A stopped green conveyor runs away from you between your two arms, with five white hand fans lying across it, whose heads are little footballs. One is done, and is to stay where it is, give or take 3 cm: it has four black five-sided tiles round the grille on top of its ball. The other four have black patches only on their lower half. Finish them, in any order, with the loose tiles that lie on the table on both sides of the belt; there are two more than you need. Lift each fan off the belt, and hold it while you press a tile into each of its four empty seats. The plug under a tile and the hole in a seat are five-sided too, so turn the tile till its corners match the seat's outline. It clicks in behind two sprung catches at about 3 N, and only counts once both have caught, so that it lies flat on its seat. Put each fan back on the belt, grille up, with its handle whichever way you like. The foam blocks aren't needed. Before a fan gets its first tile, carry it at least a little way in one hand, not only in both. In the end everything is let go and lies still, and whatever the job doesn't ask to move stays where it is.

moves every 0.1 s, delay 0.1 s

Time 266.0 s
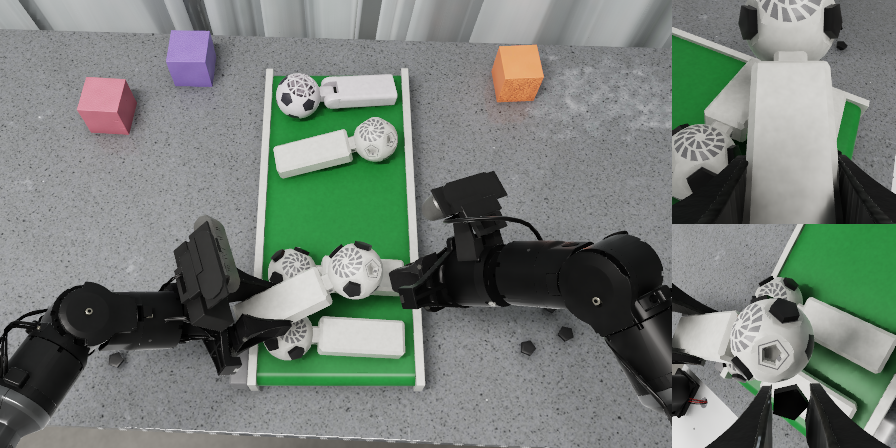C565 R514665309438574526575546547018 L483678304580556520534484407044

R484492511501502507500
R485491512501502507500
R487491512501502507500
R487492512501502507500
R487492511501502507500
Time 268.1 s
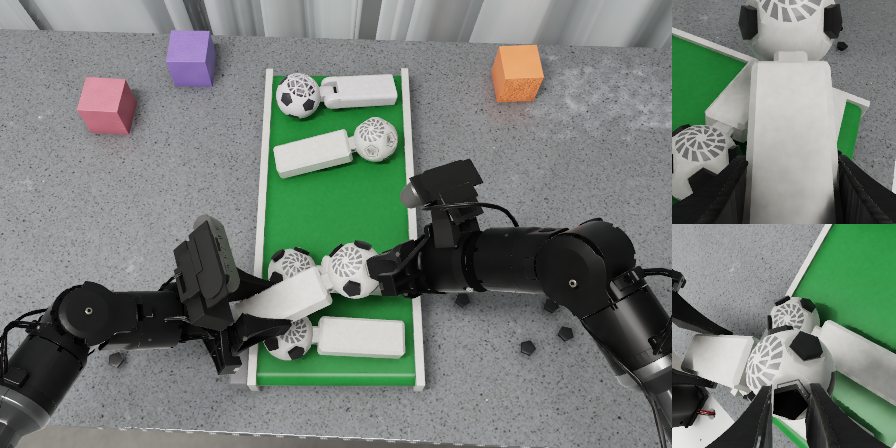C565 R509664312434571526572548550018 L483678304580556520534484407044

R501503499
R501503500
R501504500
R501503500
R501503500
R501503500
R501503500
R501503500499500499500
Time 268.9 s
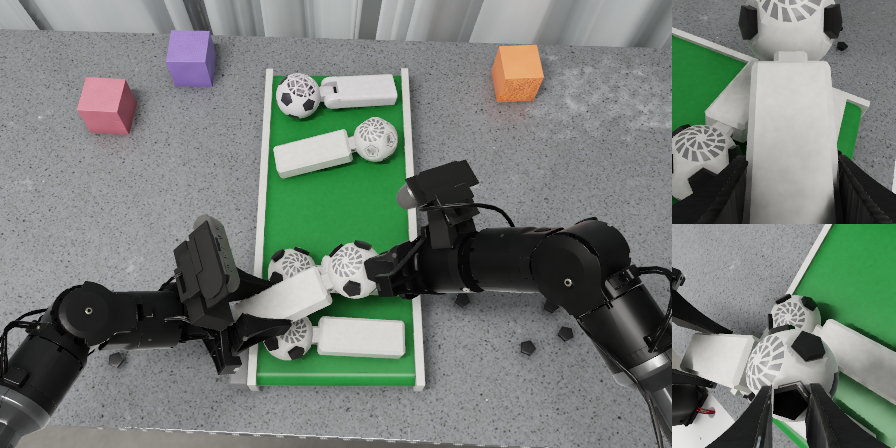C565 R508665312435571525572548550018 L483678304580556520534484407044

R501503500
R500503500
R499503499
R499503500499499499500
R498504500
R497505501498499499500
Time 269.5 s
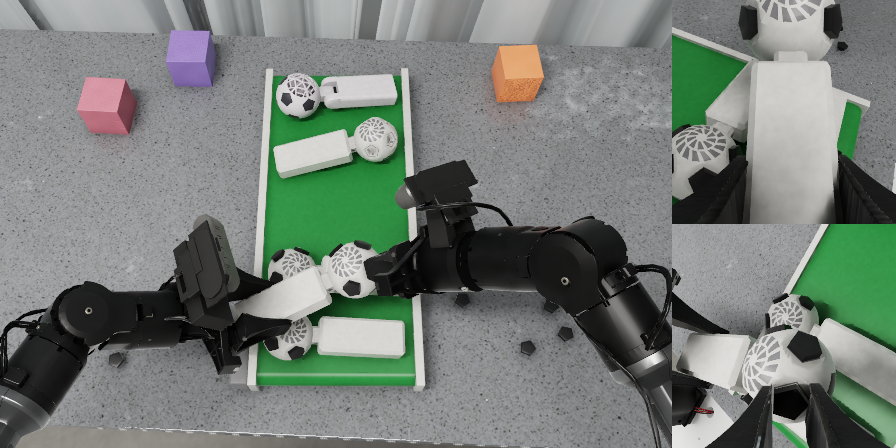C565 R508666312435572525572548550018 L483678304580556520534484407044

R497504500
R497504500
R496504500499498499500
R497503500
R497502499
